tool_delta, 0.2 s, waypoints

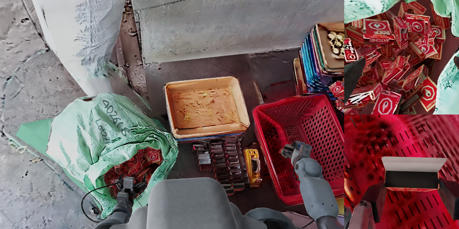R 600 1398 442, 12 83 54, 98 0 -22, 59. L -207 1291 296, 7 58 81, 100 1 -9, 101. Camera 1517, -2 90 43, 100 2 0

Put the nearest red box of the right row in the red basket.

R486500530500498501497
